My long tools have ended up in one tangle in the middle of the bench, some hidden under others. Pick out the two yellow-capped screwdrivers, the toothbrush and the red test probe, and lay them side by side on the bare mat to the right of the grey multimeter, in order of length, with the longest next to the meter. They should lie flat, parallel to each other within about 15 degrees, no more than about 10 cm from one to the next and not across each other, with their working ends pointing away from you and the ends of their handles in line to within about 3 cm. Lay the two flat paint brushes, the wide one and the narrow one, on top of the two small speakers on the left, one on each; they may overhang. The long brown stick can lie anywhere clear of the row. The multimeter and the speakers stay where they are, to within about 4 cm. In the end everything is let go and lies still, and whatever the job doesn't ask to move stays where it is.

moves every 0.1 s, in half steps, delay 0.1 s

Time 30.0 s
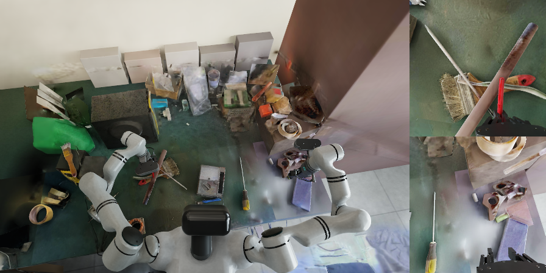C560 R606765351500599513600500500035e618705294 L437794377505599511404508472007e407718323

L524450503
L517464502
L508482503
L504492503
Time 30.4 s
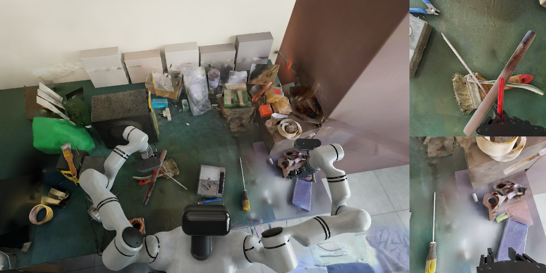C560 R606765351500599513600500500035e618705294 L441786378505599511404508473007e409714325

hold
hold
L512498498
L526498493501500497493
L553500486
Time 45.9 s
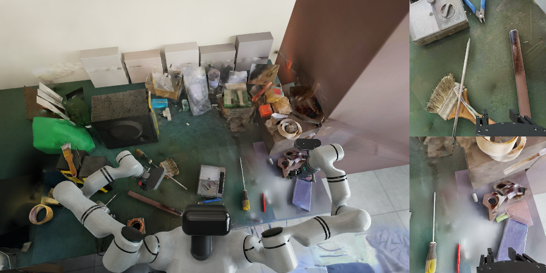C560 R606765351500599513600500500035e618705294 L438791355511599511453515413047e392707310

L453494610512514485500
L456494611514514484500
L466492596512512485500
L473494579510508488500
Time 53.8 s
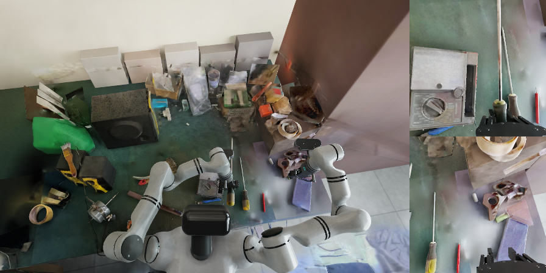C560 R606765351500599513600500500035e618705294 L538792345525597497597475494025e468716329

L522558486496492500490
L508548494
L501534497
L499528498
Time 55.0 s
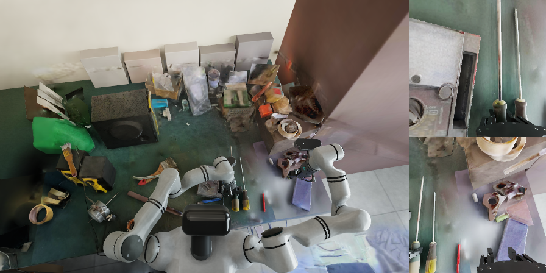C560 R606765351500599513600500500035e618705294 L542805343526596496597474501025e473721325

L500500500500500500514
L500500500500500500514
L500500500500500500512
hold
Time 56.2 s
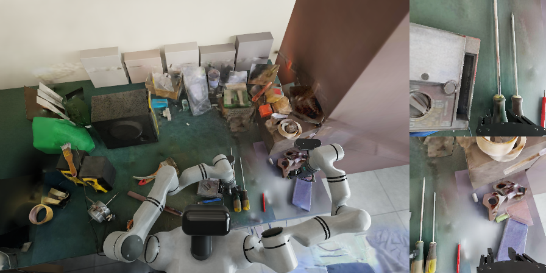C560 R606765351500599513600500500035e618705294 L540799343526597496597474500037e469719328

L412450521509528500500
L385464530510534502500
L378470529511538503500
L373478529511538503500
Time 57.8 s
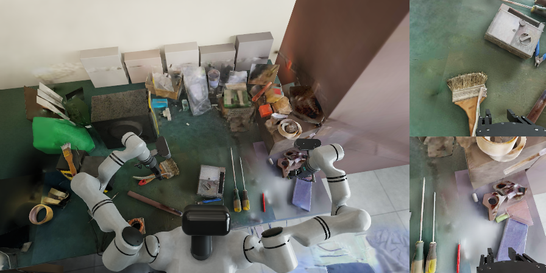C560 R606765351500599513600500500035e618705294 L449784361518598501530495405037e402712320

L416518516507524501500
L445514511505516502500
L461510507503508501500
L484504504
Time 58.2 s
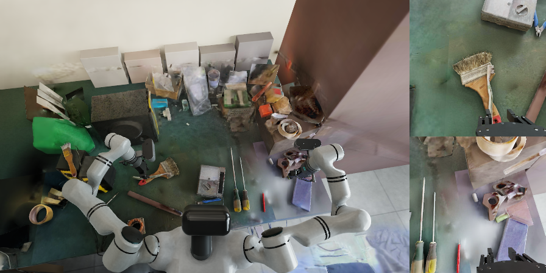C560 R606765351500599513600500500035e618705294 L434787364517598502514500401037e397713315

L494500501
hold
hold
L504508500500502500491
L507518501500502500491
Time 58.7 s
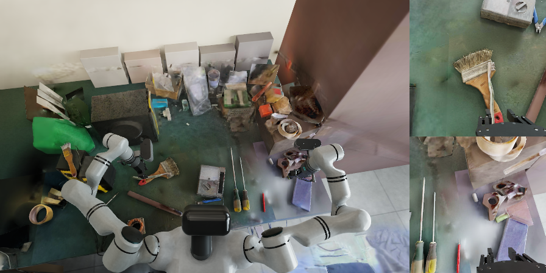C560 R606765351500599513600500500035e618705294 L432788364518598502513500401036e397713315

L514538502499502498493
L519552502
L520556499
L518552500
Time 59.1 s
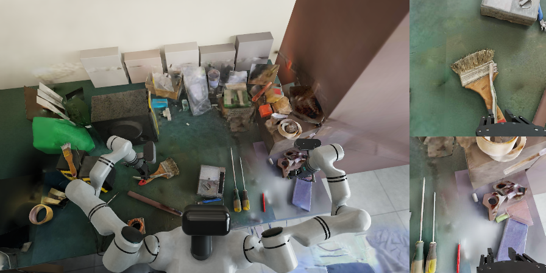C560 R606765351500599513600500500035e618705294 L435795365518598502512500401028e398717315

L511542499
L508532498
L506524499
L504522500
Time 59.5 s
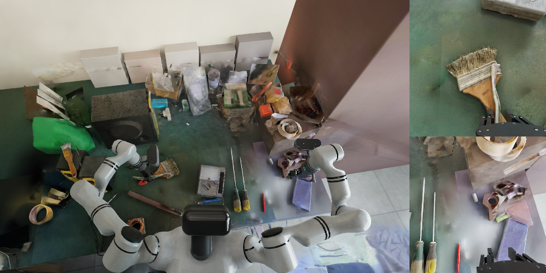C560 R606765351500599513600500500035e618705294 L437802365518598502512500401028e400721316

L502514499
L501506497
hold
hold
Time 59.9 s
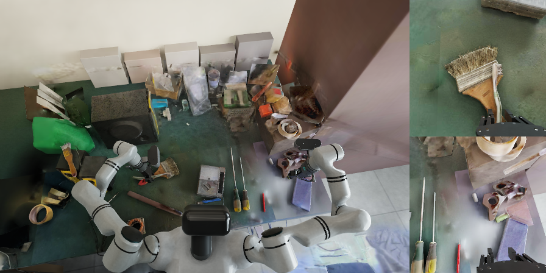C560 R606765351500599513600500500035e618705294 L437804365518598502512500401028e401722316

L501502497502502499472
L501502497502502499472
L498500501500500500483
L499500503500500500491
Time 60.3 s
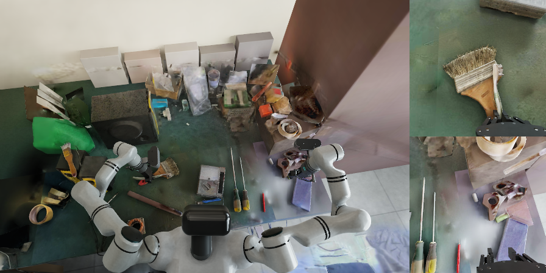C560 R606765351500599513600500500035e618705294 L438805365519598502512500401009e400722315

L501500502500500500491
L502500499500500500491
L504492500
L506482499
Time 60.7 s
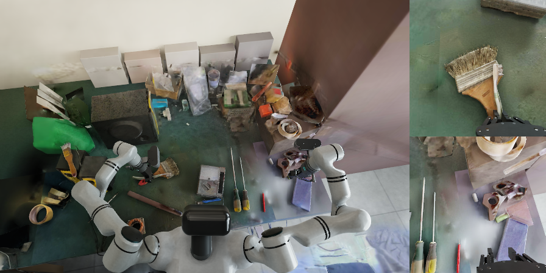C560 R606765351500599513600500500035e618705294 L438805365519598502512500401009e400722316

L510468502
L512460501
L519450502
L523444501
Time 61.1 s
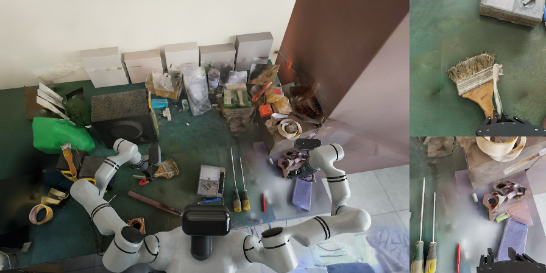C560 R606765351500599513600500500035e618705294 L440798365519598502512500401009e400719317

L522452504
L515464503
L505482502
L501492502
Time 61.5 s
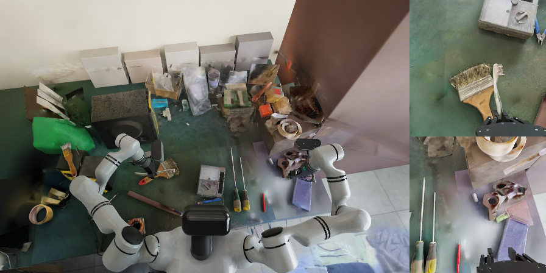C560 R606765351500599513600500500035e618705294 L444790365519598502512500401009e401715319

hold
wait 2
L514498497499496498491
L529496494498490496491
L559494492495482496491
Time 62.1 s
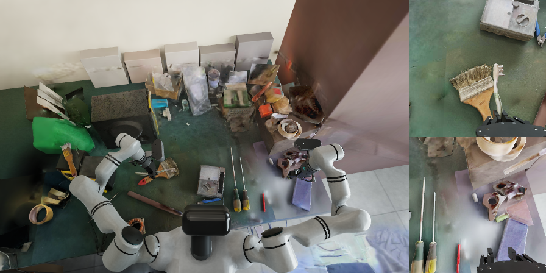C560 R606765351500599513600500500035e618705294 L445789365519598502515499401009e402715319

L580492490495476494491
L608488482493472490491
L622486480491464491491
L633486478492464488492
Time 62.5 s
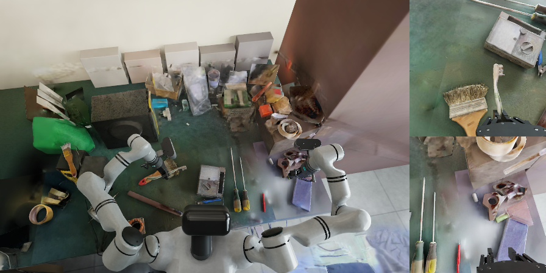C560 R606765351500599513600500500035e618705294 L462787362523597502537493407009e408717323

L636486479492464488491e568524532
L633490478490462489491e578528529
L637494477492464488492
L637498477492464488492
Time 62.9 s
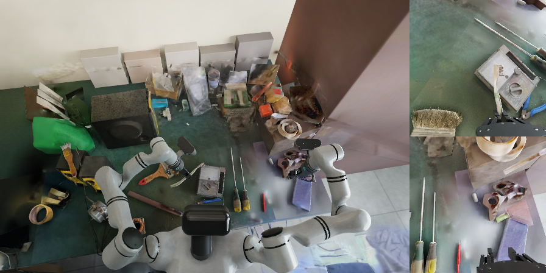C560 R606765351500599513600500500035e618705294 L489785359530595504562483424009e421720329

L638502476492462488492
L637508477491462491492
L636512475491464491492
L636514475492462488492
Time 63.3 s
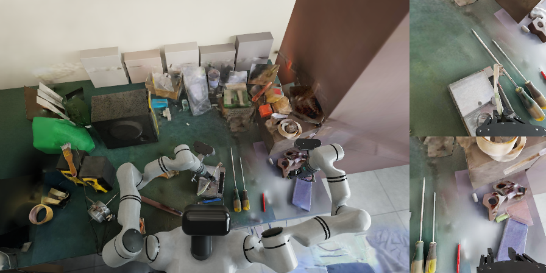C560 R606765351500599513600500500035e618705294 L515785355535593507581474448009e439723332

L636518472492462488492e604522484
L634526471493464490492e607516476
L636528470490464489492
L626532473493466490492
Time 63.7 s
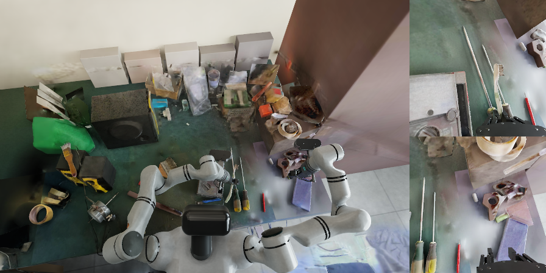C560 R606765351500599513600500500035e618705294 L542789351539591513590464477009e459726329

L617534473493468490492
L593544475495476494492
L570550479495482496492e563480465
L536548486499492498492e535480484
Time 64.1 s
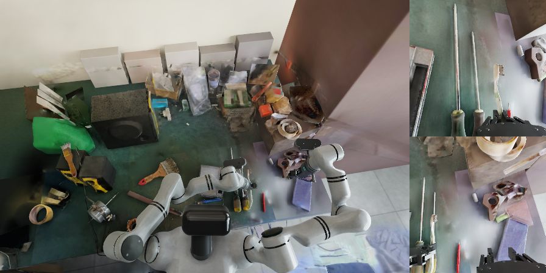C560 R606765351500599513600500500035e618705294 L562797348541590517591459500009e477725321

L515536494
L502530499
L502526499
L504514498
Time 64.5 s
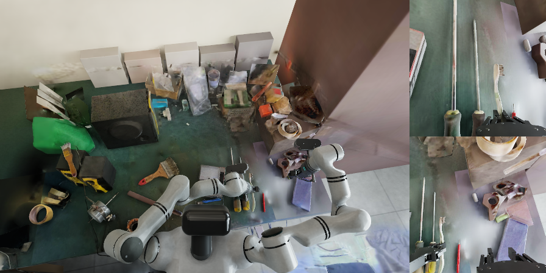C560 R606765351500599513600500500035e618705294 L565805347541589518591458502009e481723319

L501504497
hold
hold
hold
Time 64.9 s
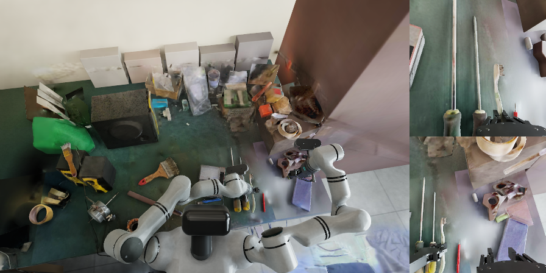C560 R606765351500599513600500500035e618705294 L565806346541589518591458501009e481723319

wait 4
L502500499499500498514
L502500499499500498514
L501500502500500500512
L494504501
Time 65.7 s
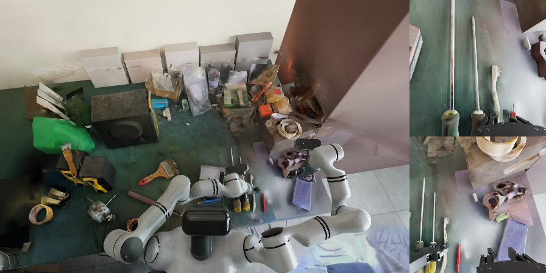C560 R606765351500599513600500500035e618705294 L566805346543589518590456501019e481723319

L494504501
L494504501
L494504501
L488494499
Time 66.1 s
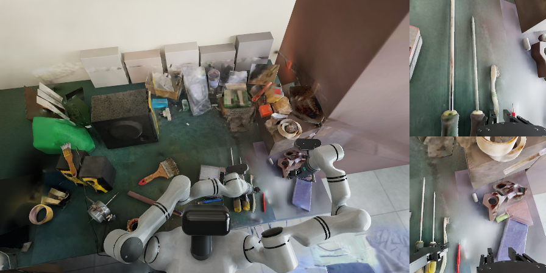C560 R606765351500599513600500500035e618705294 L566805347542589518590457501021e481722320

L484482495
L471458492499502503500
L467438492500506500500
L437438508503518505500
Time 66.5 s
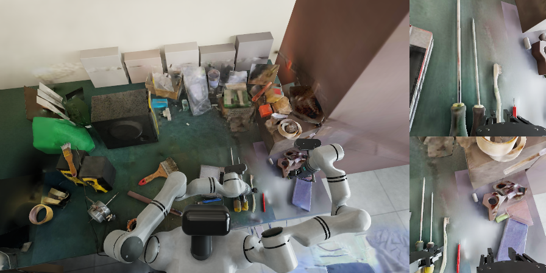C560 R606765351500599513600500500035e618705294 L561800344540590517591459500022e476720323

L409448516504528512500e424454548
L389456521503534514500e417456543
L384460524504542516500
L379468527503542519500
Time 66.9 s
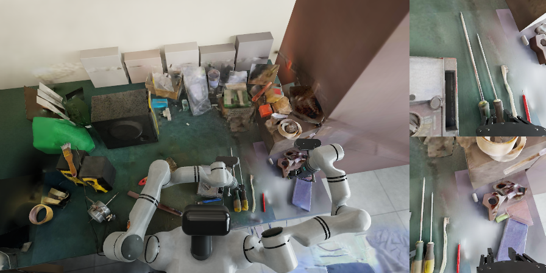C560 R606765351500599513600500500035e618705294 L542791346534593510592469477022e462713332

L382470525502542517500
L381476523502540517500
L380480524504538516500
L380484524503536514500e427498502
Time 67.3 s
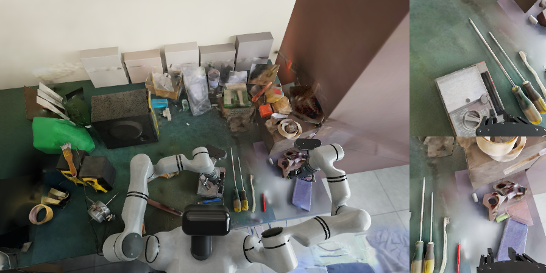C560 R606765351500599513600500500035e618705294 L516787351522597503583483447022e447708335

L378486525502532512500e427502497
L378494525501528511500
L380496524503524510500
L380500524502520508500
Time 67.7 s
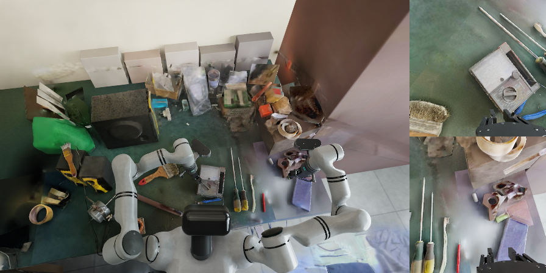C560 R606765351500599513600500500035e618705294 L490786355512599501569492428022e432707334

L379502522502518508500
L377508523503512505500
L379510522502510504500e424514467
L380512526502508504500e432516463
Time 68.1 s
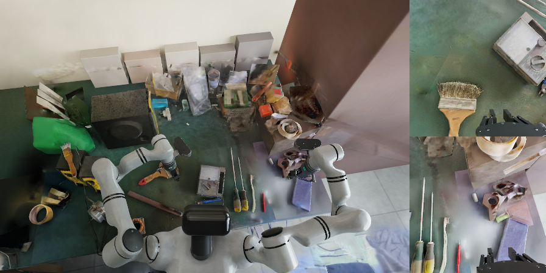C560 R606765351500599513600500500035e618705294 L465787360506600501558497419022e417707330

L382514525502508504500
L398510521501508502500
L416506521503506501500
L447504516
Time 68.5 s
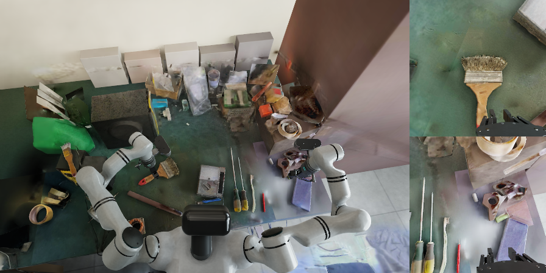C560 R606765351500599513600500500035e618705294 L441790363502600500552499414022e406708324

L464502514502500499500
L488498511
L502496508
L509496504
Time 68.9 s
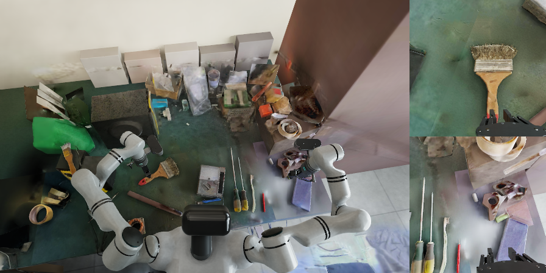C560 R606765351500599513600500500035e618705294 L434791365501600500552499414022e403708321

L509496504
L507496505
L505498504
L504498503
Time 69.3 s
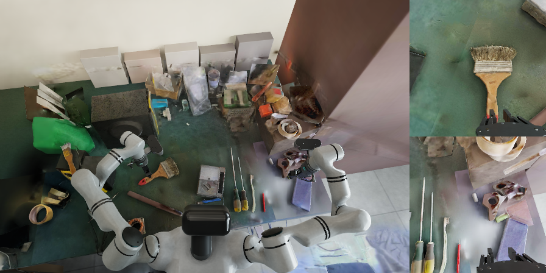C560 R606765351500599513600500500035e618705294 L435790365502600501551500414022e403708321

hold
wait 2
L501510502502502499523
L501520502502502499523
L499540498500500500515
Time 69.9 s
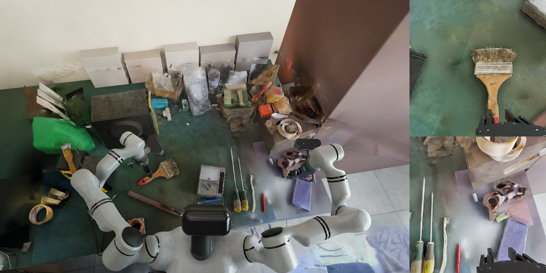C560 R606765351500599513600500500035e618705294 L435791366503600502551500414036e403709321

L501554497
L501558497
L502554499
L501544497
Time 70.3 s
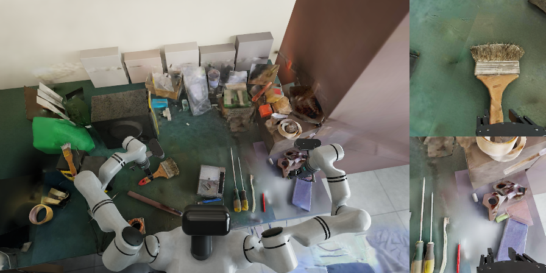C560 R606765351500599513600500500035e618705294 L435801366503600502551500414044e403714321

L503534496
L501526497
L501522497
L499514498
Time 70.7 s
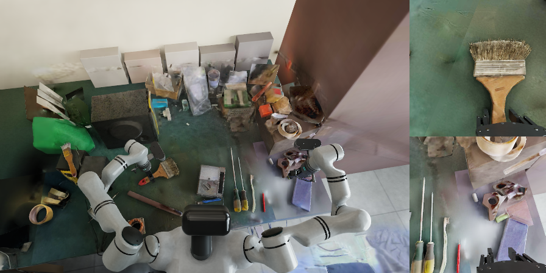C560 R606765351500599513600500500035e618705294 L436807366503600502551500414044e404717321

L499506498
hold
hold
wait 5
L499502498498500501460
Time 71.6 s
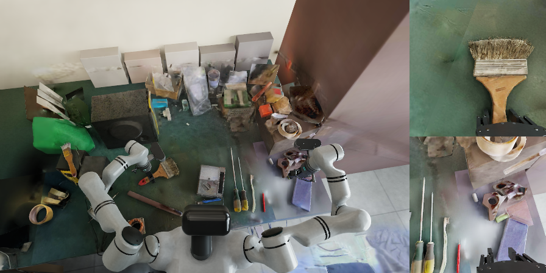C560 R606765351500599513600500500035e618705294 L436808366503600502551500414044e405718321

L500500500498500501460
L503498501500500500468
L503498501500500500472
L500500500500500500472
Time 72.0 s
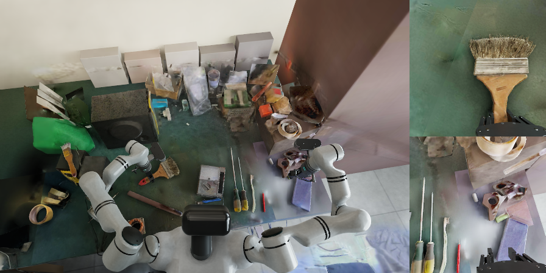C560 R606765351500599513600500500035e618705294 L436808366502600501551500414029e405718321

L498500501500500500472
L498490501
L496482500
L489468501
L488462502
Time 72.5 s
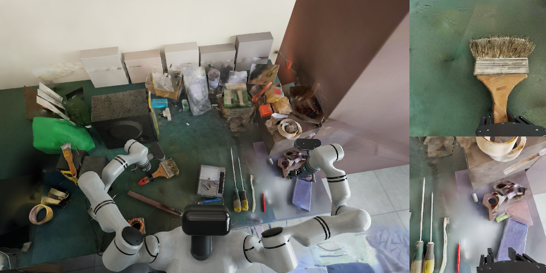C560 R606765351500599513600500500035e618705294 L435806365503600501551499414029e404716321

L479450504
L474442502
L476450501
L483464502
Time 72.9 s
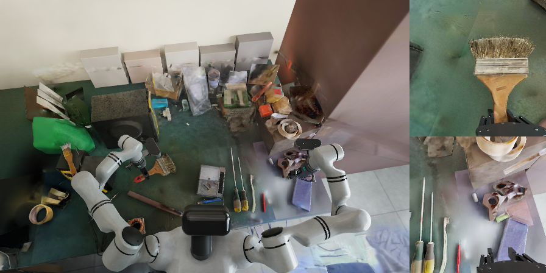C560 R606765351500599513600500500035e618705294 L431796365503600501551499414029e402711320

L492482502
L496494502
hold
hold
